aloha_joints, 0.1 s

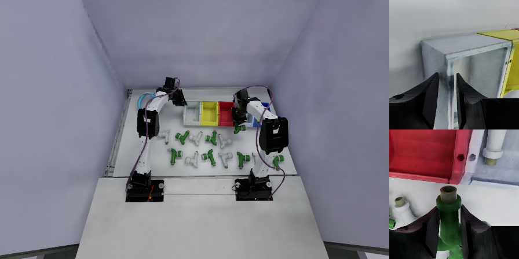R joints 8 107 81 -47 -1 4, 379 -246 85, 29 6 -95, 7 -100 -4, 25. L joints -13 140 125 -37 23 -27, 551 95 79, 45 -50 -74, -3 -84 54, 22. Camera -197 32 965, 52 -1 -86, -1 -100 0
[-0.234, 2.451, 2.173, -0.652, 0.396, -0.470, 0.23, 0.134, 1.861, 1.419, -0.822, -0.019, 0.077, 0.26]

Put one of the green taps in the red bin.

[-0.234, 2.451, 2.173, -0.652, 0.396, -0.470, 0.03, 0.146, 1.973, 1.685, -1.000, -0.043, 0.188, 0.10]
